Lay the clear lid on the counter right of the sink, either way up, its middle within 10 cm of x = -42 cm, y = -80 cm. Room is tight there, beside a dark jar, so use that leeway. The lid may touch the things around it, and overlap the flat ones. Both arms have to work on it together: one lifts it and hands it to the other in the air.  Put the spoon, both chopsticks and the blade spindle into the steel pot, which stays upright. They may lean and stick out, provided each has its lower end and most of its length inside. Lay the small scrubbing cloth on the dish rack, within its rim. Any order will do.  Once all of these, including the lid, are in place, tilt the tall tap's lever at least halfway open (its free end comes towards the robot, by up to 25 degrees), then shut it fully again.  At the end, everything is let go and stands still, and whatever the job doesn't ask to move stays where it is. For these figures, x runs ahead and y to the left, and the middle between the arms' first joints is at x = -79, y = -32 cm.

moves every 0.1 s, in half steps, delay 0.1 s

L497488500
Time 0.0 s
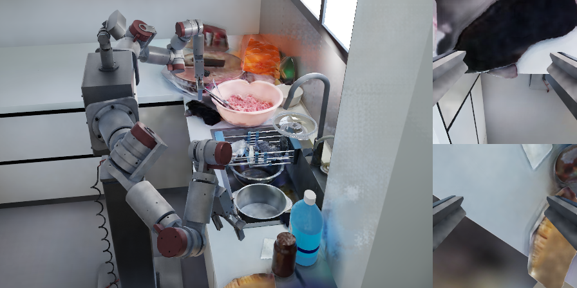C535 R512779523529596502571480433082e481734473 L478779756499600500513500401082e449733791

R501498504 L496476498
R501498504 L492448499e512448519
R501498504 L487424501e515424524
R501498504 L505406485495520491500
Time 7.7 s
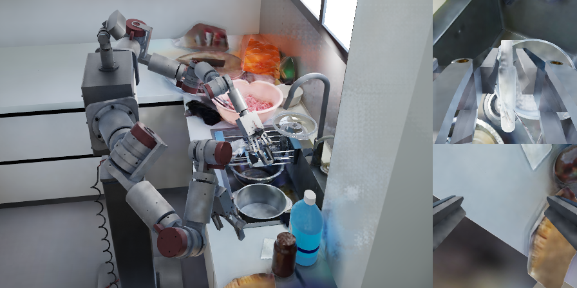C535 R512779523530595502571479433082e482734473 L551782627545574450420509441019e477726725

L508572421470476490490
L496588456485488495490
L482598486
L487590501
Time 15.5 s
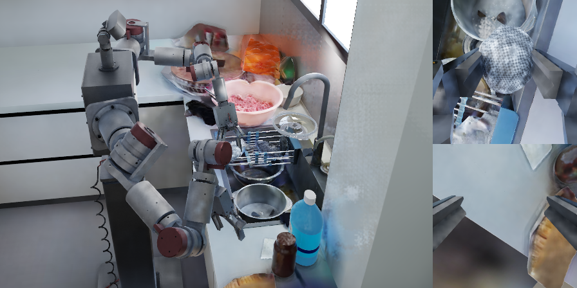C535 R512779523530595502571479433082e482734473 L517785646521593470408509462045e483708734

L560502620514502501490
L560502620514504501490
L556520606513502502490
L552538593511500501490
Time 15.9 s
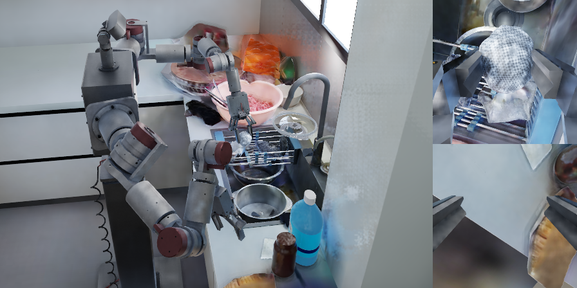C535 R512779523530595502571479433082e482734473 L532786674520596481406513468045e482706745

L537562558506500500490e495538510
L526578530e493550498
L515586514
L512584508
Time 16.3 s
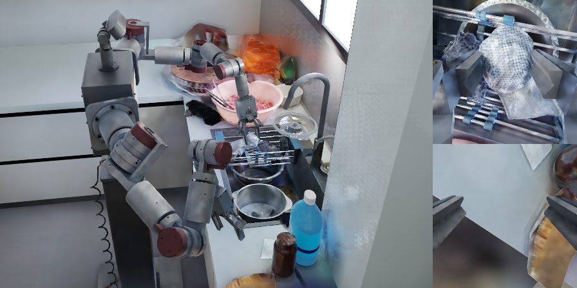C535 R512779523530595502571479433082e482734473 L540799685519597484406514469045e481712747

L507570505
L500556503
L498540501
L497530500
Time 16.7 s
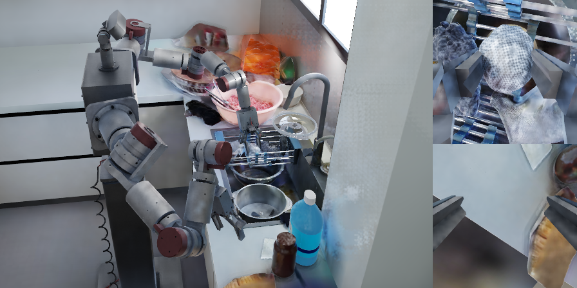C535 R512779523530595502571479433082e482734473 L541812686519597484406513469045e480719745

L499516498501500502520
L499504498501500502520
L499500498500500500516
hold
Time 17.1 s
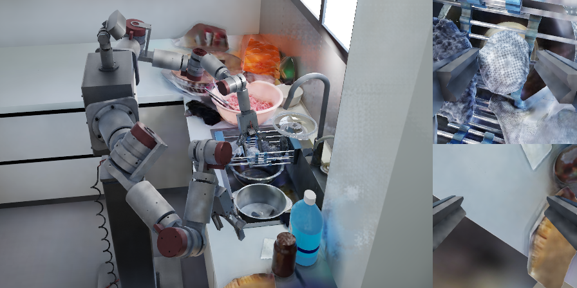C535 R512779523530595502571479433082e482734473 L541816686519597485406513469061e480721743

hold
hold
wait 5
L500488500
L497478500
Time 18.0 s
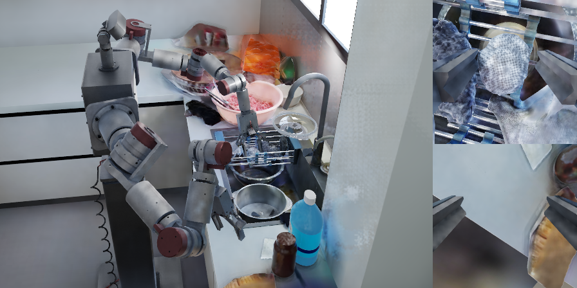C535 R512779523530595502571479433082e482734473 L541815686519597485406513469063e480720744

L494452500
L494428500
L487404503
L476388505
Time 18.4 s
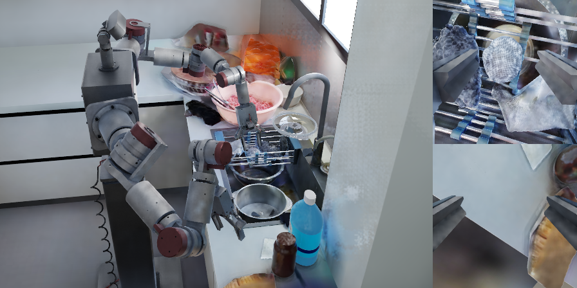C535 R512779523530595502571479433082e482734473 L539804686518597485406513469063e481715747

L464386510500500497492
L455388516500500497492
L452390521502502499488
L449392521500502500492
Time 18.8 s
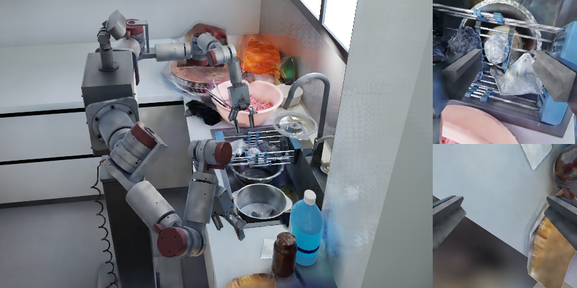C535 R512779523530595502571479433082e482734473 L531783688519597486406514469056e481706754

L444398528500510497489e489466539
L441402539502518493493e486472544
L438426554505534488492
L436446570510546484495
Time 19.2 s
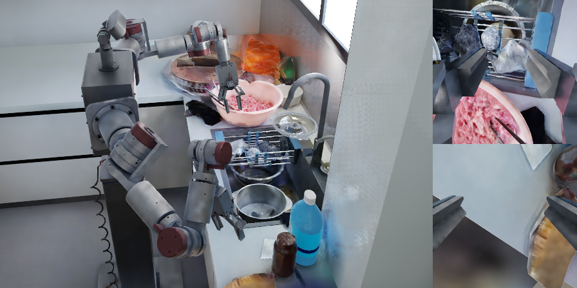C535 R512779523530595502571479433082e482734473 L517760695520597485403517481042e478697763

L443470574510550484495
L453486573510552484500
L453496573510550484500
L451496572510550484500
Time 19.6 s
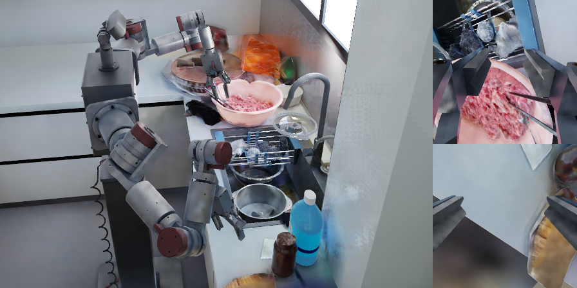C535 R512779523530595502571479433082e482734473 L505754710526595483407529522038e469698779

L451496572511550485500
L453496573509550486500e429534568
L459498563508542488495e433536557
L465500552505532490500
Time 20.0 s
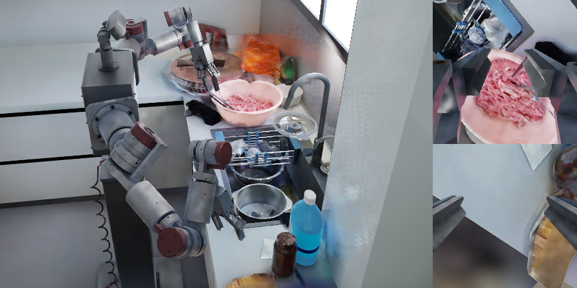C535 R512779523530595502571479433082e482734473 L496752723529593479426536556038e457702793

L477500534503520495500
L484500522502510496500
L492500509500506497500
L498500504
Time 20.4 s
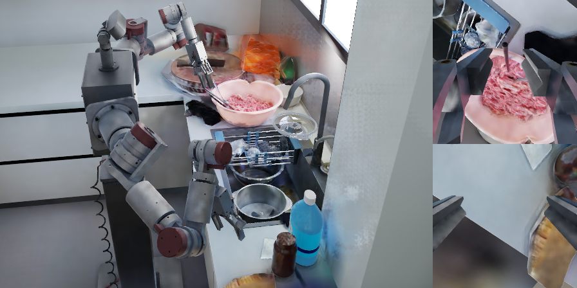C535 R512779523530595502571479433082e482734473 L490752731531592477440538570034e447706800

Le507506496
Le507506496
hold
hold
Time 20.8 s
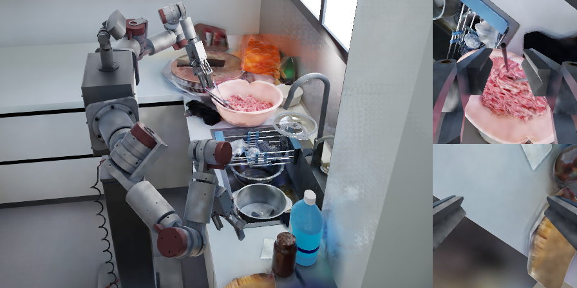C535 R512779523530595502571479433082e482734473 L490752731531592476440538571034e447707800

hold
L505510496
L509518495501498502500
L516536488501494502495
L524552482500492500495
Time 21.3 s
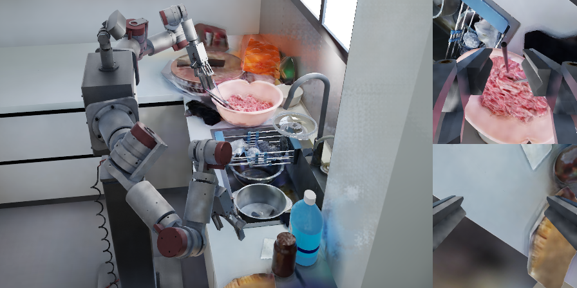C535 R512779523530595502571479433082e482734473 L492755730531592477439538570033e448708800

L518554484500494500500
L514548488e506536489
L511536491e506532489
L503528492
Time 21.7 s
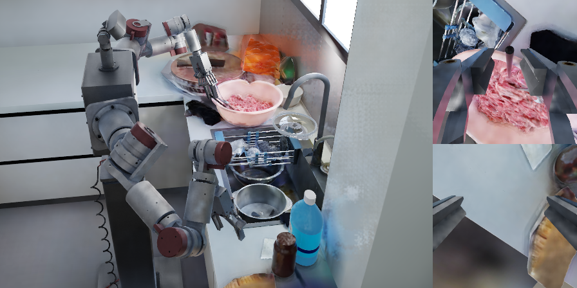C535 R512779523530595502571479433082e482734473 L496765727532592478437538567029e449713798

L502514496498498501470
L500504500498498501470
L500500500500500500484
L500500500500500500493
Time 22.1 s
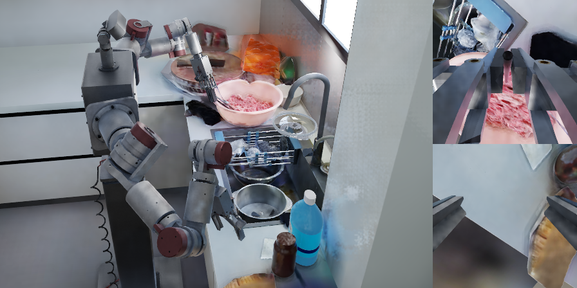C535 R512779523530595502571479433082e482734473 L496767726532592478436538567007e449715798

L500500500500500500493
L500500500500500500493
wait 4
L495490497
L489480496
L491452492
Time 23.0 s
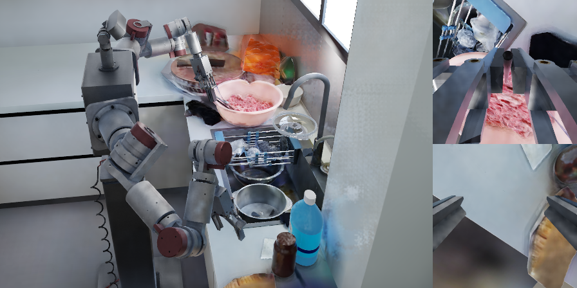C535 R512779523530595502571479433082e482734473 L496767726532592478436538567007e449715797

L492430488
L516404478e568456453
L533386474e578442440
L540408436496504498493
